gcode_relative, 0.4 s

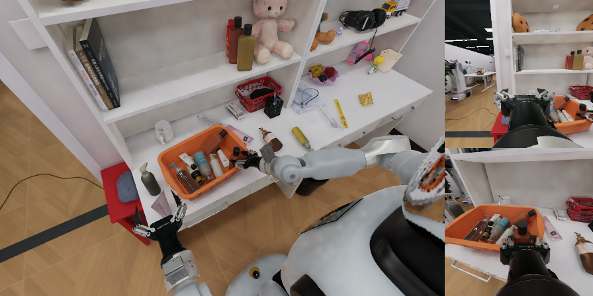R 525 -112 101, 81 17 -56, 20 -98 0, 62. L 408 274 332, 99 -9 -6, -9 -100 -1, 102. Camera 86 246 895, 51 -33 -79, -55 -84 0

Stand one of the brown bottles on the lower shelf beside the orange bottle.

T1 G91 G1 X-0.7 Y1.2 Z37.1 A-0.1 B0.1 C0.1 S22.2
